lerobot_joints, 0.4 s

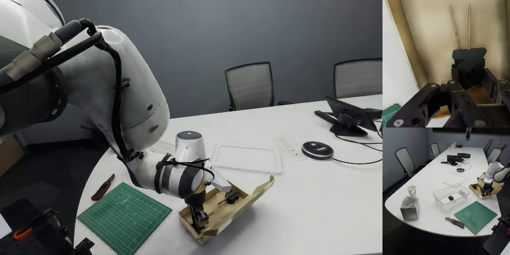R joints -56 56 23 -111 -54 154 -139, 489 -249 28, -1 1 -100, -54 -84 0, 37. Camera 125 -531 631, 72 52 -46, 55 -83 -9
{"j1.pos": -55.9, "j2.pos": 55.7, "j3.pos": 23.5, "j4.pos": -111.2, "j5.pos": -54.0, "j6.pos": 154.3, "j7.pos": -139.1, "grip.pos": 42}

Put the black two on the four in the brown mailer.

{"j1.pos": -54.3, "j2.pos": 55.7, "j3.pos": 22.3, "j4.pos": -111.3, "j5.pos": -54.2, "j6.pos": 155.9, "j7.pos": -137.9, "grip.pos": 0}
